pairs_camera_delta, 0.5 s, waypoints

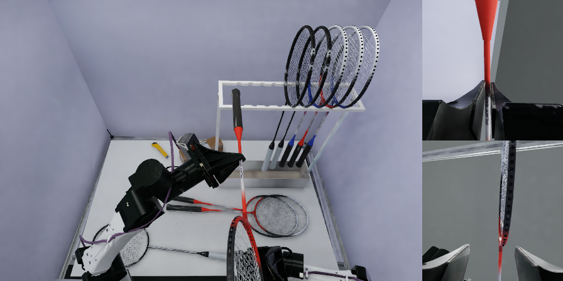R 82 247 492, -33 -16 -93, 93 -22 -30, 55. L 59 36 551, 84 -53 10, -35 -68 -65, 7. Camera 1129, 2 -62 -78

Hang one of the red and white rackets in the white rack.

R: position x=-4 y=-23 z=-27 rotation rx=-0.9 ry=+0.6 rz=-0.9 grip=-1 | L: position x=+0 y=+2 z=+3 rotation rx=-0.3 ry=-0.5 rz=+0.6 grip=-7
